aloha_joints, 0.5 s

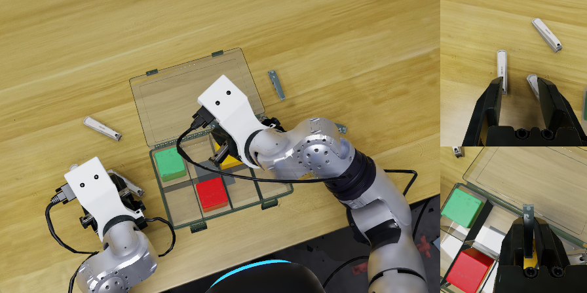R joints -62 -29 19 -3 92 78 -51, 349 -36 76, 57 32 -75, 50 -87 1, 10. L joints -30 16 3 -31 -75 68 78, 320 160 55, 75 20 -63, 25 -97 -1, 36. Camera 85 38 918, 27 -8 -96, -27 -96 0
[-0.526, 0.272, 0.045, -0.541, -1.308, 1.189, 1.356, 0.44, -1.081, -0.502, 0.336, -0.051, 1.603, 1.369, -0.895, 0.12]

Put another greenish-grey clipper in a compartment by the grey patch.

[-0.498, 0.265, 0.085, -0.546, -1.257, 1.193, 1.306, 0.44, -1.077, -0.418, 0.400, -0.067, 1.670, 1.314, -1.027, 0.00]
